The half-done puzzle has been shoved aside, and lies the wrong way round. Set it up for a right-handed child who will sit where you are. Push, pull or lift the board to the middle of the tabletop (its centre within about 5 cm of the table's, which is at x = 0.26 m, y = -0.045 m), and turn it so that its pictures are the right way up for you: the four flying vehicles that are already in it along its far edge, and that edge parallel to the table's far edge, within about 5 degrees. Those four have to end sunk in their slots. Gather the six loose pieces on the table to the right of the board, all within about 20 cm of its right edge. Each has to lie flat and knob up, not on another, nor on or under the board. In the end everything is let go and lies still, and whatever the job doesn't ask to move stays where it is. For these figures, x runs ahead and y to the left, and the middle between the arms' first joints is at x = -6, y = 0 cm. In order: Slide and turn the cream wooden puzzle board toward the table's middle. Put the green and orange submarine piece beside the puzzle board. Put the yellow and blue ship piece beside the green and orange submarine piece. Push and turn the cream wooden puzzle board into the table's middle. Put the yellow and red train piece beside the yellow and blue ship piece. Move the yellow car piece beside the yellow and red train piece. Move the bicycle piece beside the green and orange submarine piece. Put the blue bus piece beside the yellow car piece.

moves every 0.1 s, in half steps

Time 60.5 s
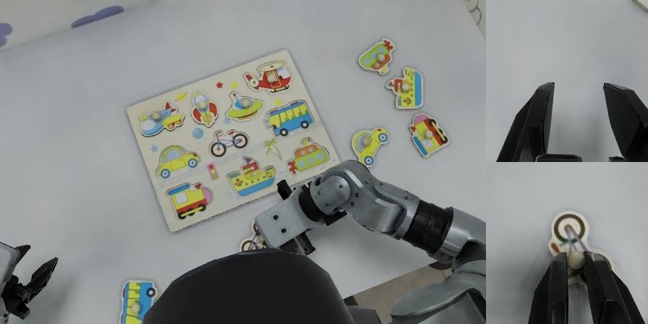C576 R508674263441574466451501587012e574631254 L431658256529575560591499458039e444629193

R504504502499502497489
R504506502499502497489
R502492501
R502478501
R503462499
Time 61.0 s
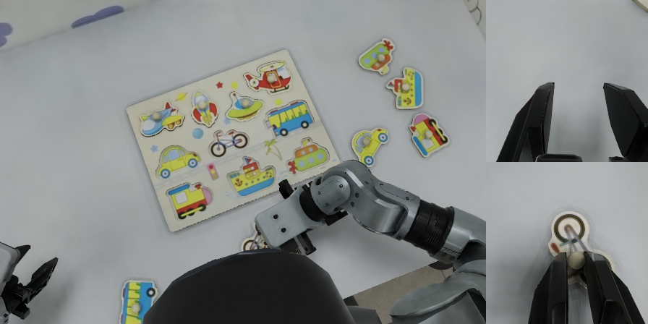C576 R509673264443575467452502588012e575630254 L431658256529575560591499458039e444629193

R497448501
R496460500
R496476500
R498490499
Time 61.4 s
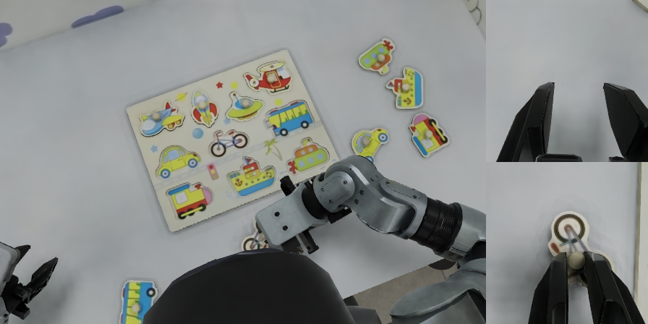C576 R509668264443575467452502588012e575629255 L431658256529575560591499458039e444629193

R498492499
R498492499
R496492498
R498494499
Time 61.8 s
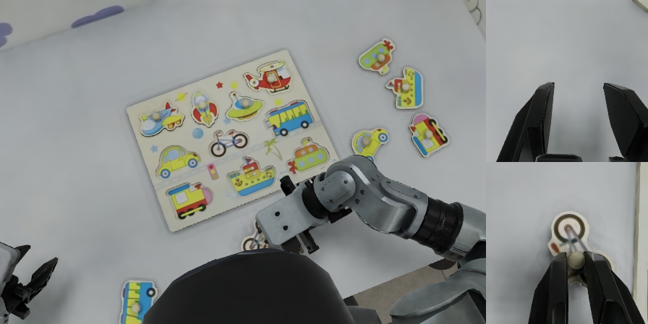C576 R509668264442575467452502588012e576629255 L431658256529575560591499458039e444629193

R498496499
hold
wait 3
R505490515500506500490
R511482531500514500490
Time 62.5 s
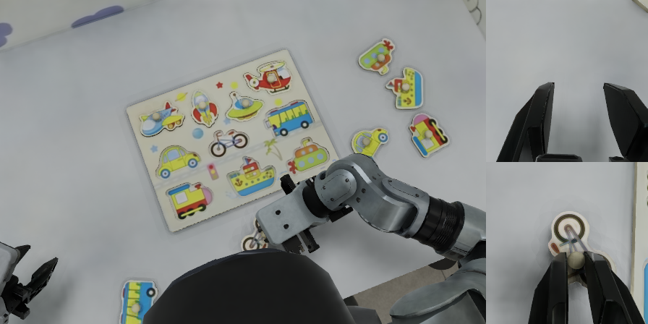C576 R509667265441574468453501588012e576628255 L431658256529575560591499458039e444629193

R525476564500532500490
R534474590500546500490
R543482611500558500490
R547490623500562500490
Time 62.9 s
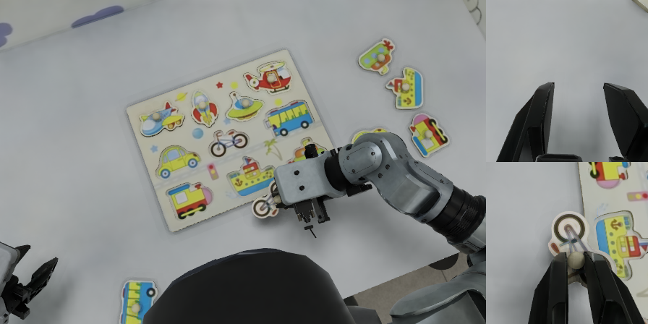C576 R515663279435574484477501597012e578626255 L431658256529575560591499458039e444629193

R552496627500564500490
R553498628500564500490
R552500627502564501490
R554500626500564500490
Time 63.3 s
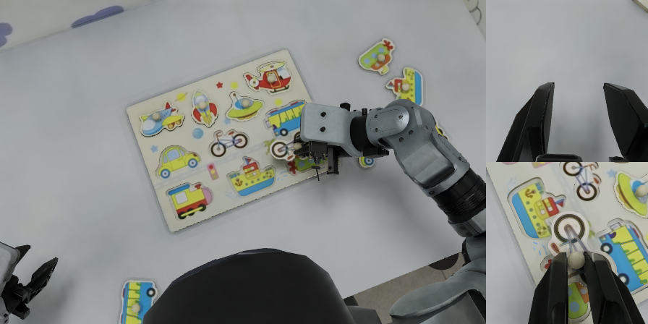C576 R523662300433574508513501599012e576627257 L431658256529575560591499458039e444629193

R557502625500564500490
R559502626498566499490
R559504624498566499490
R562506623499566497490
